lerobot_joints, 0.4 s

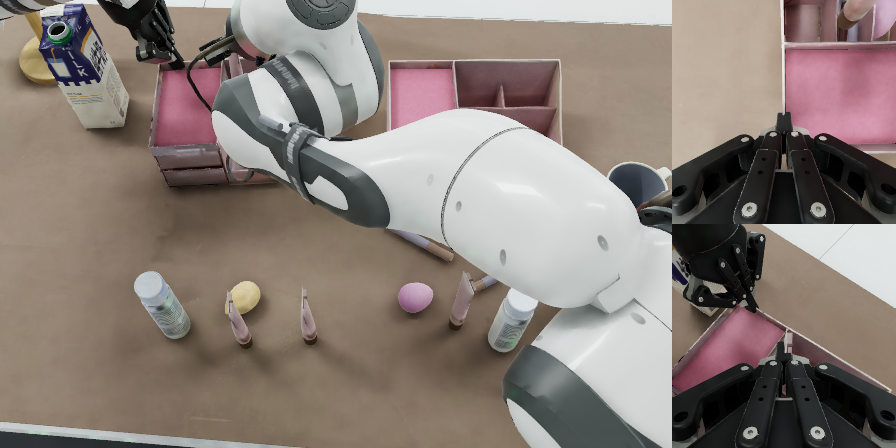R joints 54 44 -15 -68 14 155 -3, 655 231 205, 52 47 -71, 67 -75 0, 2. L joints 7 29 -14 -87 -9 117 85, 702 346 114, 3 -26 -96, -99 -12 0, 3. Camera -5 -3 863, 50 8 -86, 9 -99 -4
{"right_j1.pos": 53.8, "right_j2.pos": 44.3, "right_j3.pos": -14.9, "right_j4.pos": -68.2, "right_j5.pos": 13.7, "right_j6.pos": 155.4, "right_j7.pos": -3.2, "right_grip.pos": 2, "left_j1.pos": 7.4, "left_j2.pos": 28.8, "left_j3.pos": -14.2, "left_j4.pos": -87.2, "left_j5.pos": -9.4, "left_j6.pos": 117.4, "left_j7.pos": 85.3, "left_grip.pos": 3}

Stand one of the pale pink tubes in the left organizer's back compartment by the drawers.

{"right_j1.pos": 53.7, "right_j2.pos": 51.3, "right_j3.pos": -18.1, "right_j4.pos": -56.7, "right_j5.pos": 12.8, "right_j6.pos": 150.4, "right_j7.pos": 2.0, "right_grip.pos": 0, "left_j1.pos": 7.4, "left_j2.pos": 28.8, "left_j3.pos": -14.2, "left_j4.pos": -87.2, "left_j5.pos": -9.4, "left_j6.pos": 117.4, "left_j7.pos": 85.3, "left_grip.pos": 0}
